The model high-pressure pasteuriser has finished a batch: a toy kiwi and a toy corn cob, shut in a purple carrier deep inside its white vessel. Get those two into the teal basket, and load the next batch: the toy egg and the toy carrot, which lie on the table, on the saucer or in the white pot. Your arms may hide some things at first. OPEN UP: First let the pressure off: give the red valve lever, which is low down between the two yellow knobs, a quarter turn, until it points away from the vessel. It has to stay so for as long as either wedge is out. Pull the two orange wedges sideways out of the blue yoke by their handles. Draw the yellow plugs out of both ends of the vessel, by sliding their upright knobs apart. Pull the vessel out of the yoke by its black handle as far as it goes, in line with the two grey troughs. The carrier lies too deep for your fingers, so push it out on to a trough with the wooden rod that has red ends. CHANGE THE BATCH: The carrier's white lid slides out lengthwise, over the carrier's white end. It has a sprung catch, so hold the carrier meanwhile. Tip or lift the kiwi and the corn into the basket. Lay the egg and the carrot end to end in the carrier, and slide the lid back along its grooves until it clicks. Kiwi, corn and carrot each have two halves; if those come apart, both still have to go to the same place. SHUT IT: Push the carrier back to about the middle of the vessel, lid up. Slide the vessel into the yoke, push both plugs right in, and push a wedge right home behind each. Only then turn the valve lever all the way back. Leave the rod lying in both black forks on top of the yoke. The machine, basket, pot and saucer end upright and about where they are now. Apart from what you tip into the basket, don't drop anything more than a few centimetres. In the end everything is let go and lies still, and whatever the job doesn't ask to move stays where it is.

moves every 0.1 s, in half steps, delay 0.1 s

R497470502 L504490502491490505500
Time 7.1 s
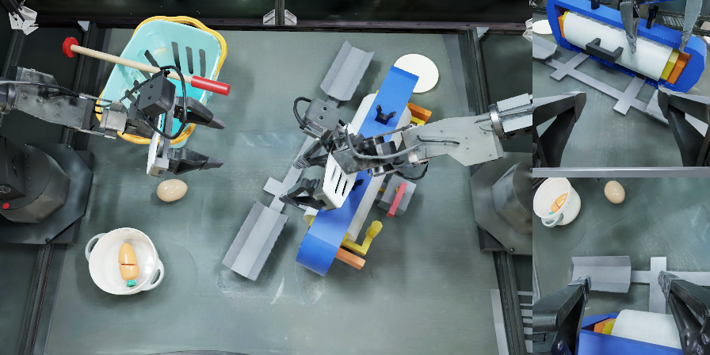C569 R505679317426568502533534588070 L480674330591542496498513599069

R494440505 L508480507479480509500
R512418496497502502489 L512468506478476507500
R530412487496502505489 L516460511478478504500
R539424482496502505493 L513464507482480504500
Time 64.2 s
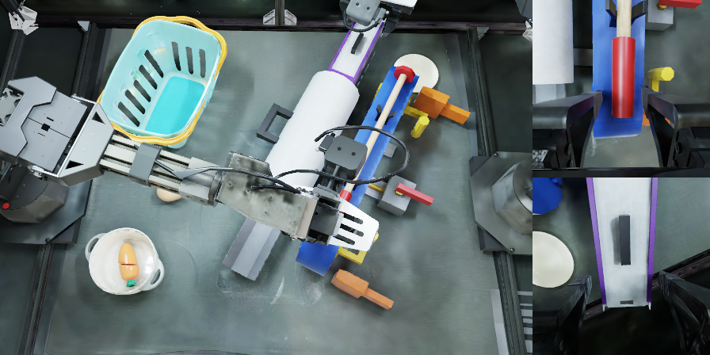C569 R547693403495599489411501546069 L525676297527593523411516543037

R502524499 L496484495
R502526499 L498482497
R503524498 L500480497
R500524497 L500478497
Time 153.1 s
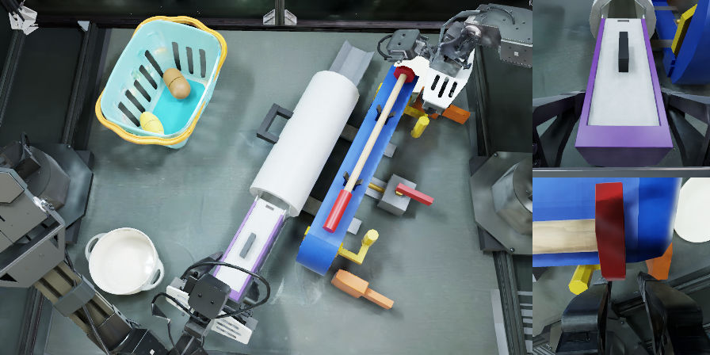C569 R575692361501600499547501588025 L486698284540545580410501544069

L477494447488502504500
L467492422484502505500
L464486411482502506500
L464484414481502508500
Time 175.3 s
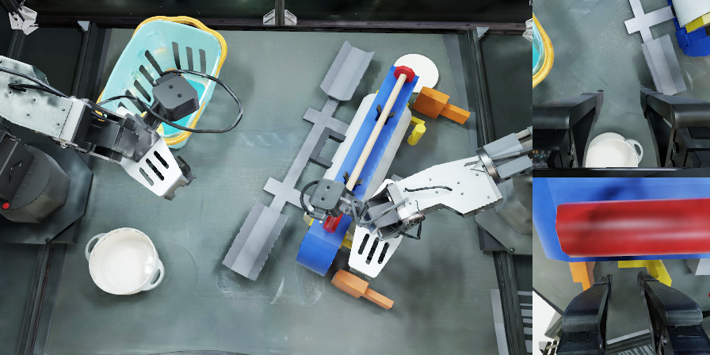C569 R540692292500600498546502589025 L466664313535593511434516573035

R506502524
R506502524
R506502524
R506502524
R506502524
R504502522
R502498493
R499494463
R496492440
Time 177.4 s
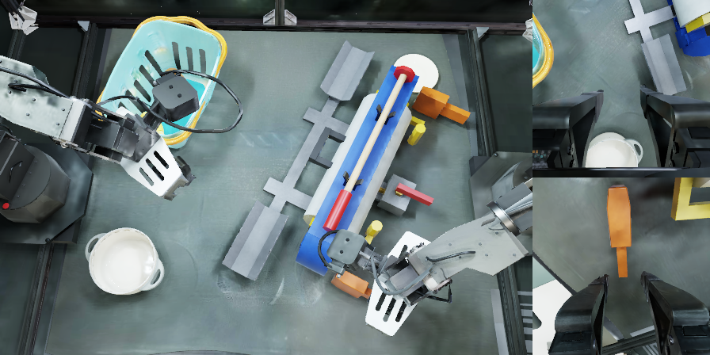C569 R546696273500600498550501587032 L466664313535593511434516573035

R508516491
R507512492
R505508496
R505504496
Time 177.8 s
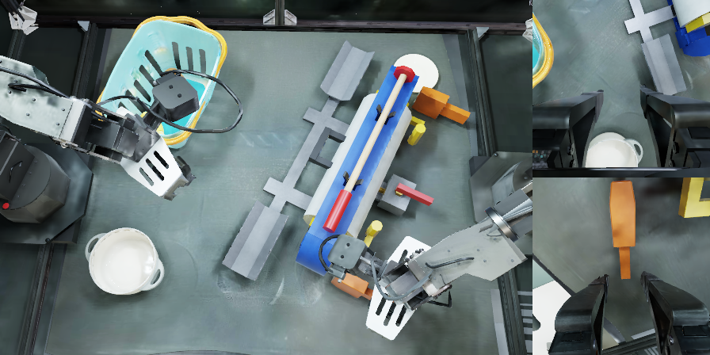C569 R547698272500600498550501587032 L466664313535593511434516573035

R506502498
R506502498
R503502498
hold
hold
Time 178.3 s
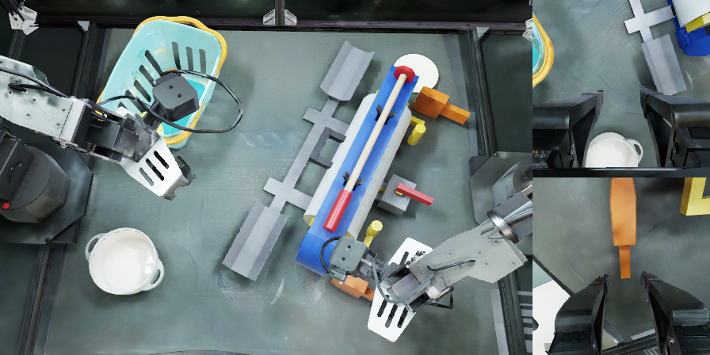C569 R547699271500600499549501587032 L466664313535593511434516573035

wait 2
R500512500
R502526503
R501532502499500498494
R501534502499500498494
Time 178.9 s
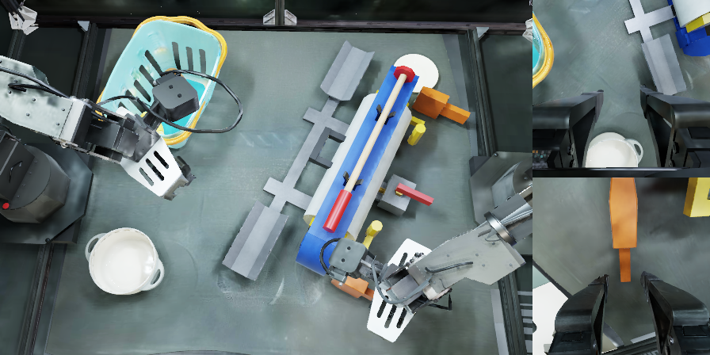C569 R547701271500600499549501587031 L466664313535593511434516573035

R498520501
R498510504
R498502504
R501502504
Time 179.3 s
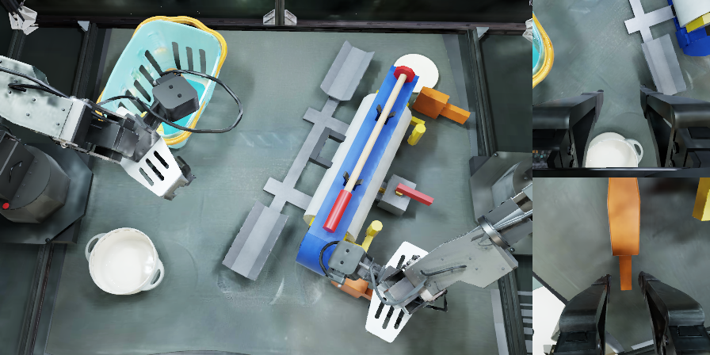C569 R548705271500600499549501587027 L466664313535593511434516573035

R500500503500500500473
R498500504500500500473
R498500504500500500486
R498500501500500500490
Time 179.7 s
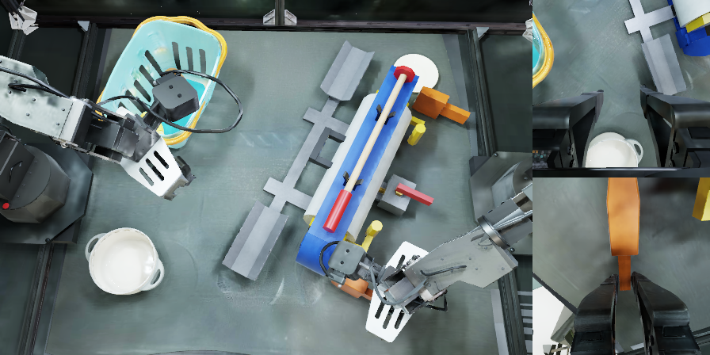C569 R548705271501600499549501587012 L466664313535593511434516573035

R498498501498500501489
R500500503500500500489
hold
hold
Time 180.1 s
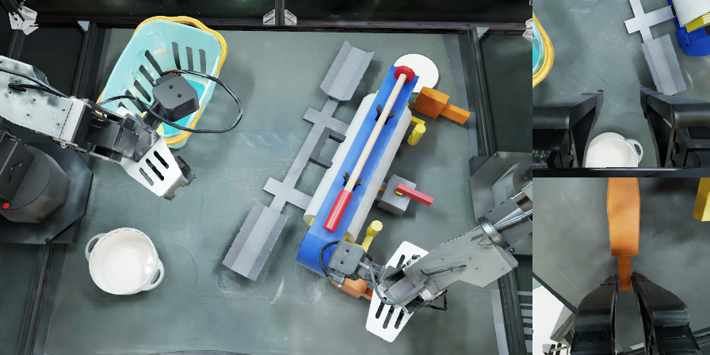C569 R548705271501600499548501587012 L466664313535593511434516573035

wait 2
R498478501
R500460500
R499442498
R495432494
R496442505
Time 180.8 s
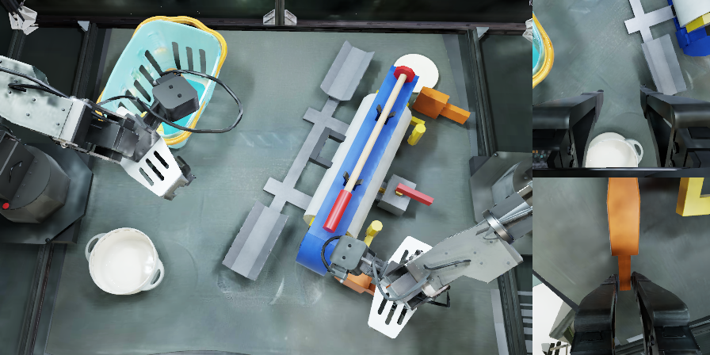C569 R549700273502600500549499587012 L466664313535593511434516573035

R501458517
R501474517
R502488519
R502494516
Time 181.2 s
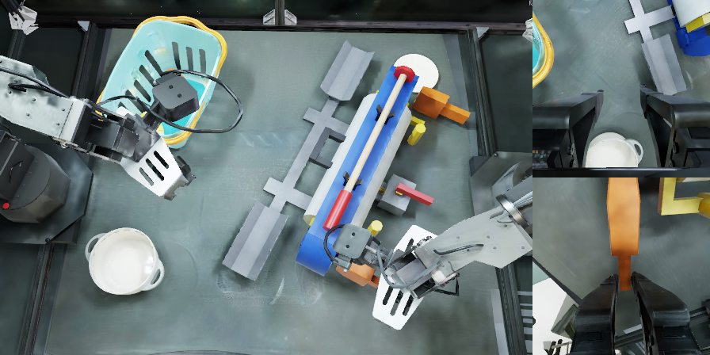C569 R549695276501600499549500587012 L466664313535593511434516573035

R501496514
R500496513498498501490
R500496513
R500496513
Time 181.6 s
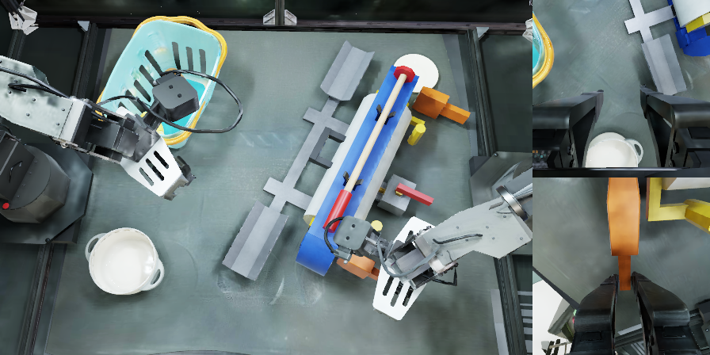C569 R549695279502600499548500588012 L466664313535593511434516573035

R499498511
R498496504
R502494499
R499492496
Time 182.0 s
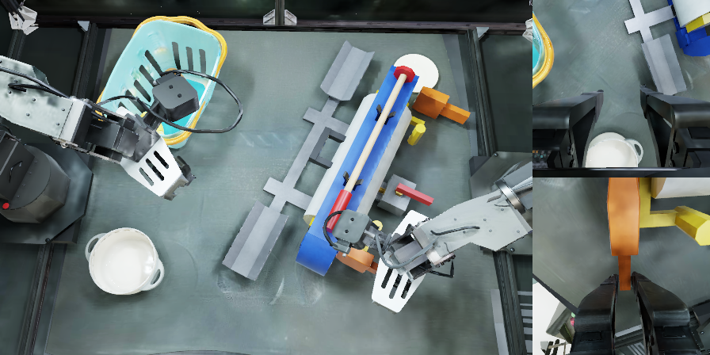C569 R549696281502600499548500587012 L466664313535593511434516573035

R499494496
R499494496
R499494496
R499496496
R499496496
R499496496
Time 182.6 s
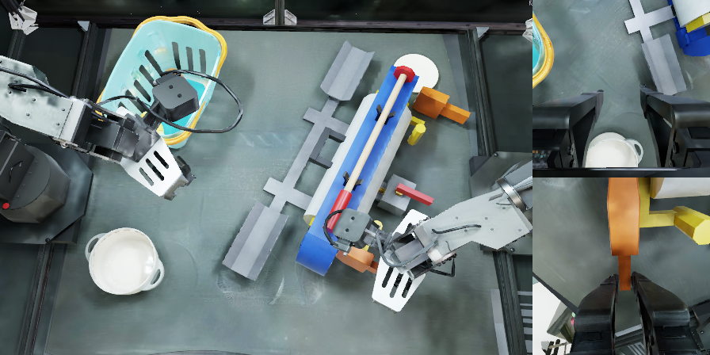C569 R549695281501600499548500588012 L466664313535593511434516573035

hold
R499498496
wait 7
R491502505501498502490
R480504510
R472508516
R469512522502498499490
R461512525
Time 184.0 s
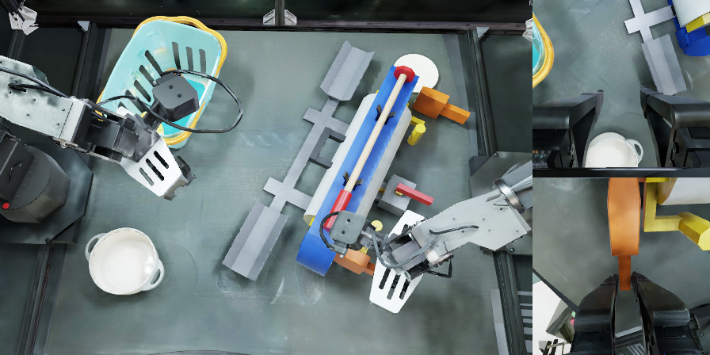C569 R547695281500600499546501589012 L466664313535593511434516573035

R457512526
R459510522
R462510519
R468508517
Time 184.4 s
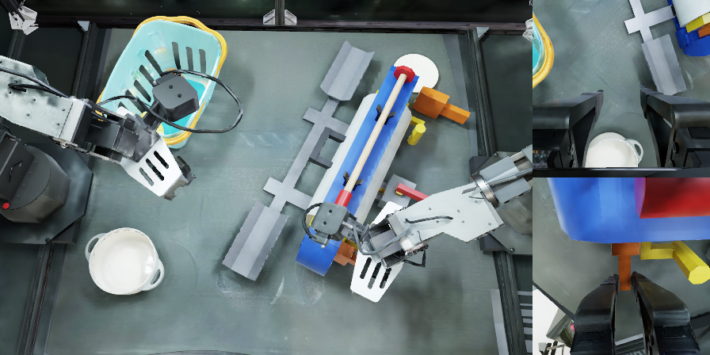C569 R540696285501600499546501589012 L466664313535593511434516573035

R479506512
R482506509
R483508511
R480506510
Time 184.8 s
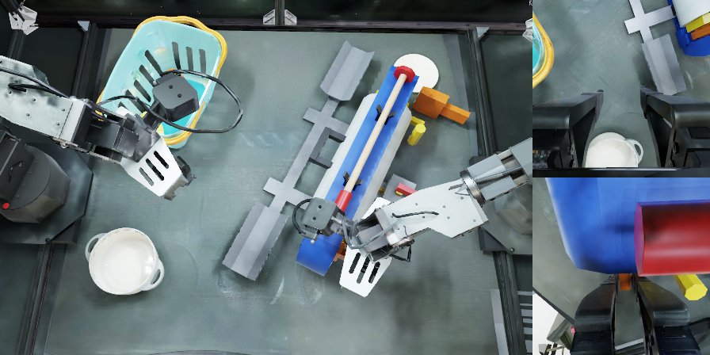C569 R537697287501600499546500589012 L466664313535593511434516573035

R479506512
R479506512
R482506509
R483504508
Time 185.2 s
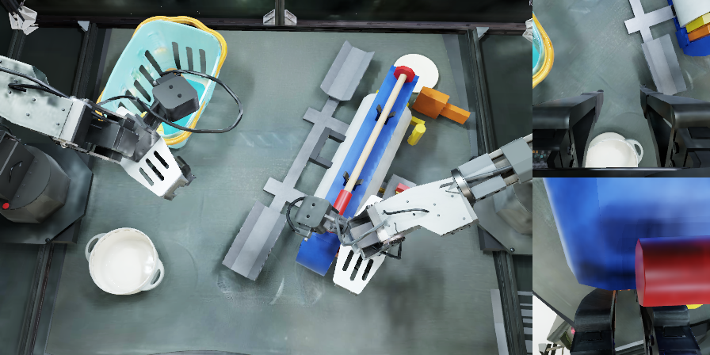C569 R535697288502600499546500589012 L466664313535593511434516573035

R485502507
R485502507
R485502507
R485502507
R484502505
R483502508
R485502507
R490504503498500504514
R496502501499500506510
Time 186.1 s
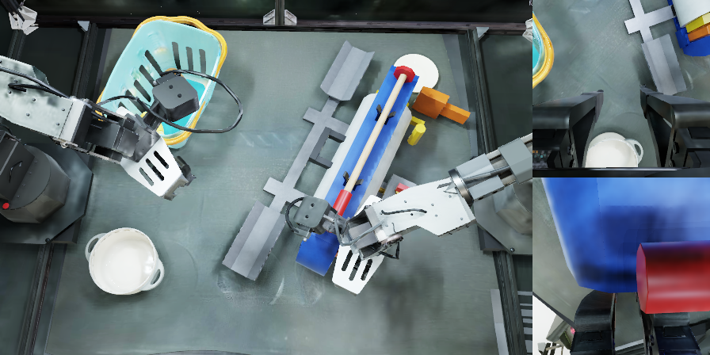C569 R535697288502600499546500589013 L466664313535593511434516573035

R497504502500500503508
R502502506
R505502506
R503502508
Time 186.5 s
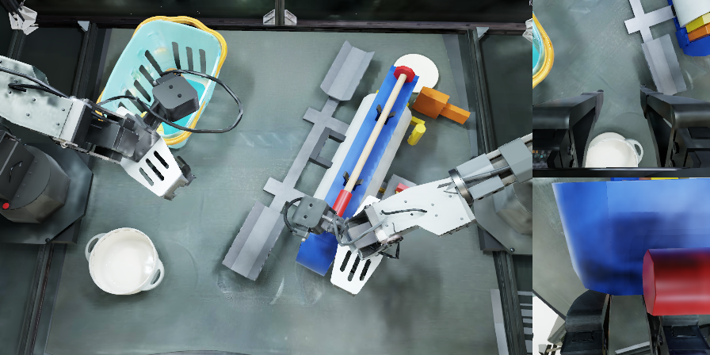C569 R534697287500600499546501589021 L466664313535593511434516573035

R506488505
R511472504
R522440496
R533420487
R551420506
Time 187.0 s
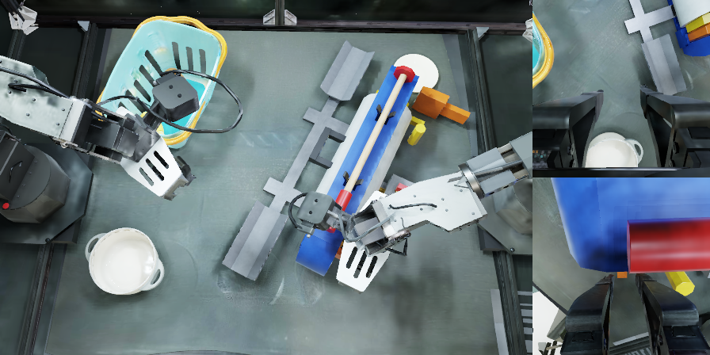C569 R537691288501600499546500589021 L466664313535593511434516573035

R563432529
R564464557
R560492570
R550508578500504497500
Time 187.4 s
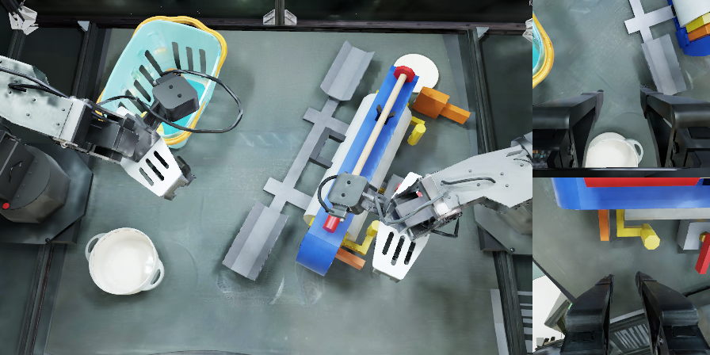C569 R546680292499600499545502589021 L466664313535593511434516573035

R551510579
R550512578
R550512575500504497500
R550514575500504497506
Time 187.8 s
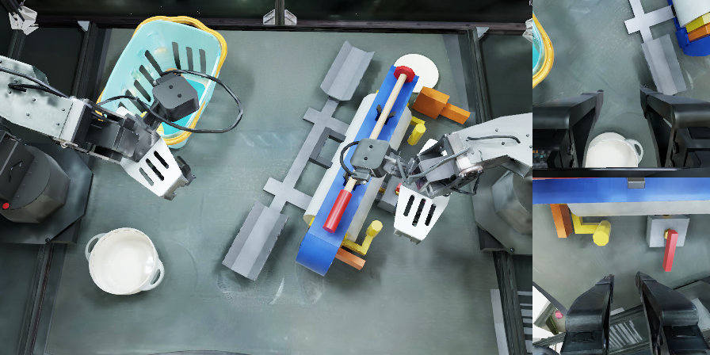C569 R554680305499600498545502589021 L466664313535593511434516573035

R553514575502504496506
R550512575
R552514574501504494500
R552514574501504494500
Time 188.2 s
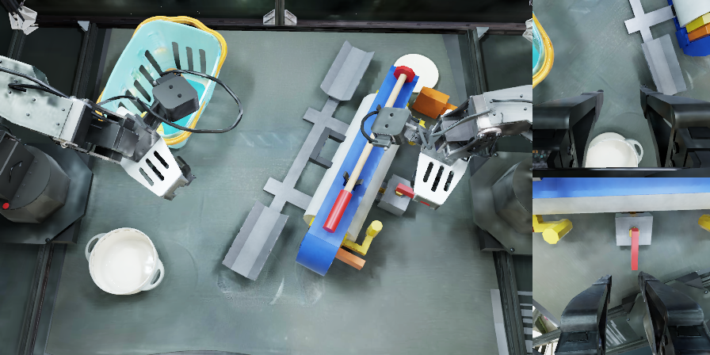C569 R562680317498600499546502589026 L466664313535593511434516573035

R554516572501504494500
R554514572501504494500
R554514572501504494500
R554514572499504496500
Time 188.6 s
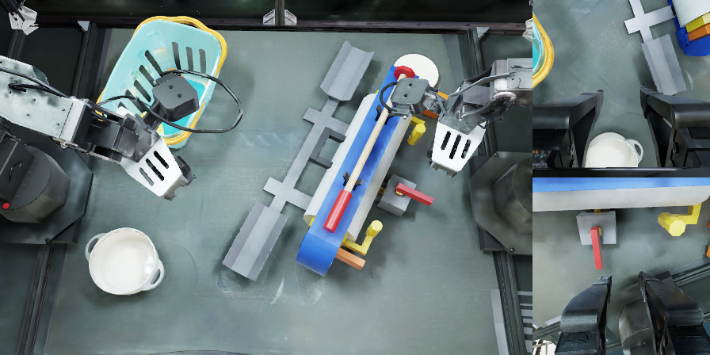C569 R570680330497600500546501589026 L466664313535593511434516573035

R552514571498504494506
R552514571498506494506
R553516568498506494500
R553516568496504495500
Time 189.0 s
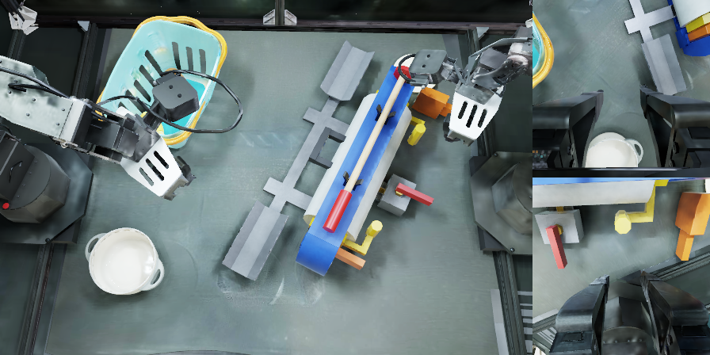C569 R579680343498600501547501588031 L466664313535593511434516573035

R551514569496504495500
R550514568496504495500
R545526564498504497500
R541540562496504498500
